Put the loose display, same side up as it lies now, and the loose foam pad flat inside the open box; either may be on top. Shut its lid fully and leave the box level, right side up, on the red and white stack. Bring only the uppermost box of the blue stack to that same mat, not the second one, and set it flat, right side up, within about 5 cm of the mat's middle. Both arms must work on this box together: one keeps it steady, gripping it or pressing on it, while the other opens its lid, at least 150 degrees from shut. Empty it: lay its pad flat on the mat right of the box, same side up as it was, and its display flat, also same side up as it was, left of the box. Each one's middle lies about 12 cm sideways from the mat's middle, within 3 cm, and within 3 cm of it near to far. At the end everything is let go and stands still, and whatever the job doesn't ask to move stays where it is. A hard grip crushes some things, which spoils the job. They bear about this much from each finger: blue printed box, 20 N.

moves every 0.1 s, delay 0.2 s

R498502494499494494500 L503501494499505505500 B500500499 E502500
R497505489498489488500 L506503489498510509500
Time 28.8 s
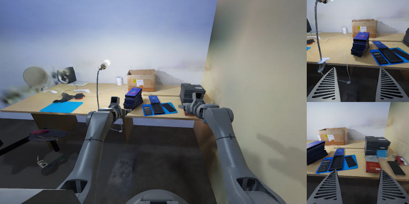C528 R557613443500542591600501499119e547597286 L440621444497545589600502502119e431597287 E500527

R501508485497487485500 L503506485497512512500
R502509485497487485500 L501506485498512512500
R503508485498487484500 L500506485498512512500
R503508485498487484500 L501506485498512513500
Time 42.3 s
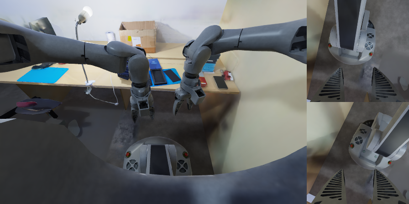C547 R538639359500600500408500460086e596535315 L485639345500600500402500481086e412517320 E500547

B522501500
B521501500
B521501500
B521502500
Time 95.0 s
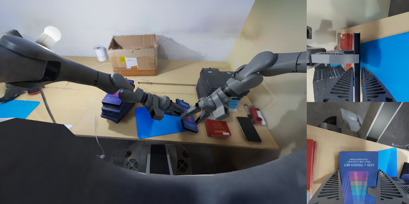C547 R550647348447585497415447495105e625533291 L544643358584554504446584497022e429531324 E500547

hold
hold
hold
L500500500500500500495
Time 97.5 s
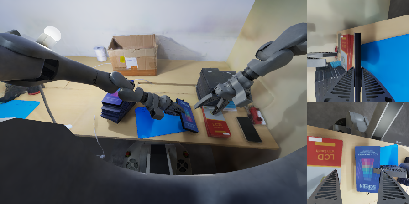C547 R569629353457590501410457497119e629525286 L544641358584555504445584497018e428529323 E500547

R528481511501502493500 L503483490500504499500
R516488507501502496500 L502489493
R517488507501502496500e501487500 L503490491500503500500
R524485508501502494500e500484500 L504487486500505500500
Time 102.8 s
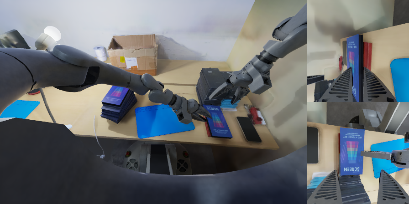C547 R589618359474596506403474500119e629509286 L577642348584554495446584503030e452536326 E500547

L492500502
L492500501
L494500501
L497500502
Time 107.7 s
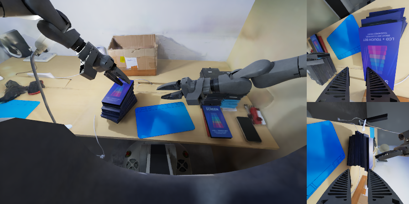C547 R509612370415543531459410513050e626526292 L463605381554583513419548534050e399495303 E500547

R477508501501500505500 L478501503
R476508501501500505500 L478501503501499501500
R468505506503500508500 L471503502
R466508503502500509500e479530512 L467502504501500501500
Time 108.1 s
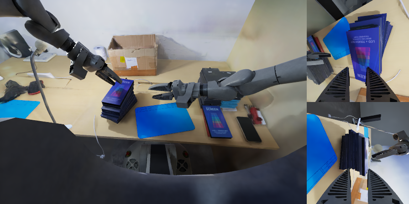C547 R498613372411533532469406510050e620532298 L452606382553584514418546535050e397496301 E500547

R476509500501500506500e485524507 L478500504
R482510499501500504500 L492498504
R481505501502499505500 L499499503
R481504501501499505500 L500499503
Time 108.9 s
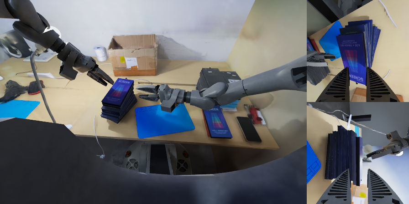C547 R480615375407516534484401504050e609546304 L442607383552584514418545535050e396496300 E500547

R492501502
R493502501501500502500
R493500501
R494501500
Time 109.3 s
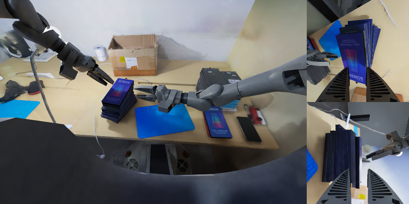C547 R477616375407514534486401503050e607548305 L442607383552584515418545535050e396496300 E500547

R497500500
hold
hold
hold
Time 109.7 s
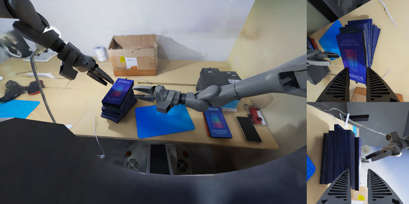C547 R476616375407513534487401503050e605550306 L442607383552584515418545535050e396496300 E500547

R494501502500500501500 L501506499501499501500
R488501503 L502513498
R485501502 L503516497
R485502502 L502517497
R491502502 L505514497
R496501500 L509510496
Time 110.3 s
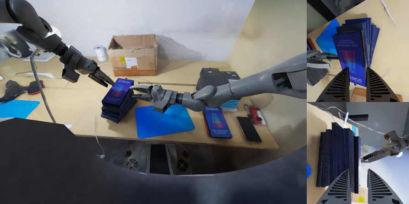C547 R471616377407512534488401502050e602551307 L442611383551584516417543535050e396498300 E500547

L513506495
L514503495
L514501495
L514501495
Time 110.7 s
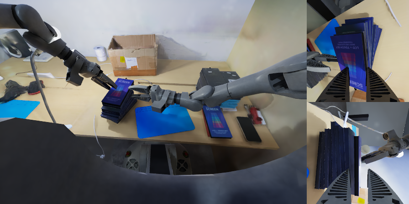C547 R470617377407512534488401502050e601552307 L445615383551585516417543535050e396499300 E500547

L514500495
L512500496
L510500497
L506500498
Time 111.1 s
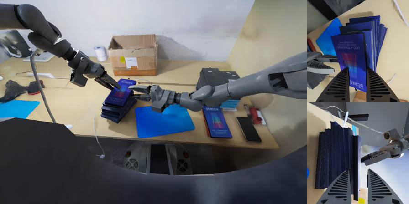C547 R470617377407512534488401502050e601552307 L450615381551585516417543535050e395499300 E500547

L506500497
L508500497
L509500497
L508500497
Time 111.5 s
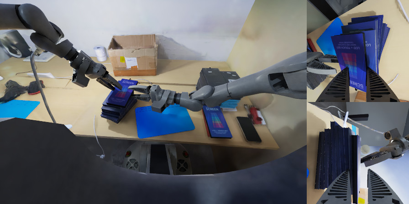C547 R470617377407512534488401502050e601552307 L452615381551585516417543535050e395499300 E500547

L506500497
L503500498
L502500499
L502500499
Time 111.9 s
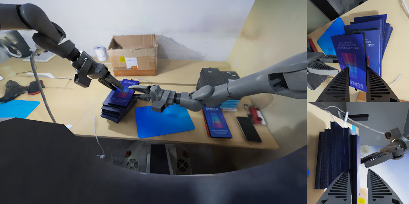C547 R470617377407512534488401502050e601552307 L454615380551585516417543535050e395499300 E500547

L502500499
L502500499
L502500499
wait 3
R500500500500500501495
R500500500500500501495
R500500500500500500495
R500500500500500500495
R500500500500500500495
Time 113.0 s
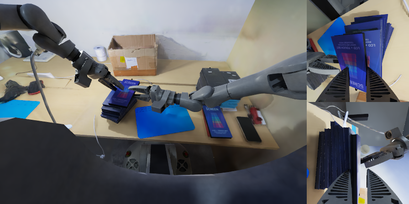C547 R470617377407511534489401503045e601552307 L455615380551585516417544535050e395499300 E500547

R501499501500500500495
R501500501500500500495
R500500501500500500495
R500500500500500500495
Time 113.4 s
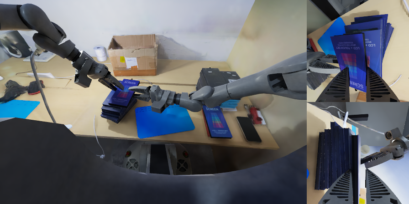C547 R470617377407512534489401503037e601552307 L455615380551584516417544535050e395499300 E500547

R500499499500500500495
R500500499500500500495
R500500500500500500495
R500500501500500500495
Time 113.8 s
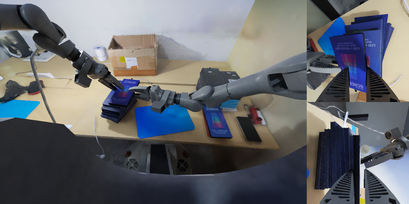C547 R470617377407511534489401503029e601552307 L455615380551584516417544535050e395499300 E500547

R500501501500500500495
R500500500500500500495
R500500499500500500495
hold
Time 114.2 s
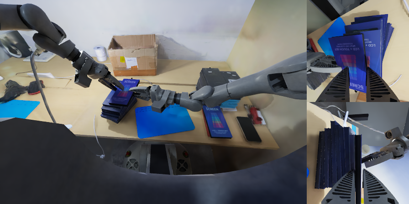C547 R470617377407512534489401502021e601552307 L455615380551584516417544535050e395499300 E500547

hold
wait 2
R500500500500500500495
R500500500500500500495
R500500500500500500495
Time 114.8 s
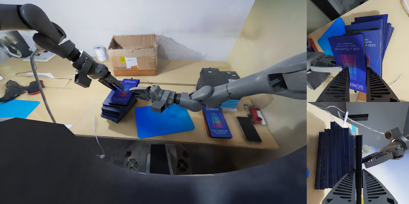C547 R470617377407511534489401503018e601552307 L455615380551584516417544535050e395499300 E500547

R500500500500500500507
hold
hold
hold
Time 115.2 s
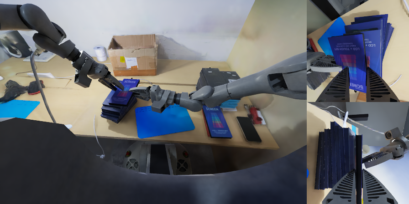C547 R470617377407511534489401503017e601552307 L455615380551584516417544535050e395499300 E500547

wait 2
R501496500 L498485500
R503492499 L497470500
R503490500 L496467500
R516494496498500498500 L497482500
R530497491495500497500 L498494500
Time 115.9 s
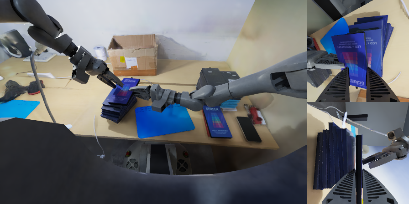C547 R470614377406511534489401503017e603550307 L454608380551584516417544535050e395497299 E500547

R536496489494500497500 L498499499
R523496494497500498500
R523496494497499498500
R529498488496499497500
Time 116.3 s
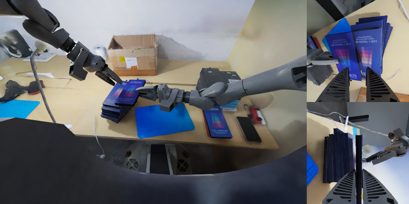C547 R480613373407516533486401508017e611545303 L454605380551584516417544535050e395495298 E500547

R535497487495499496500
R523496492497499498500
R523499493496499498500e513495486 Le503495502
R529504487493499497500e515494483 Le504494502
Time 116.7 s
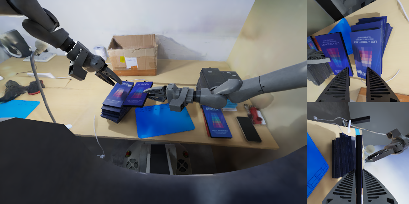C547 R491613370408522532482403514017e617539299 L454605380551584516417544535050e395495298 E500547

R531503487493499497500 L503494505
R528506487489498497500 L502499502
R527509487484496497500
R527511488481496498500
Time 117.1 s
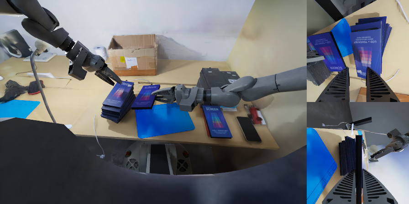C547 R502614365408528528478405523017e622537294 L454604380551585516417543535050e395494298 E500547

R525513487481496498500
R523516486481496497500 L507499498498496498500
R522516486481496497500 L514500494496493497500
R515516487490495496500 L520503490495488497500
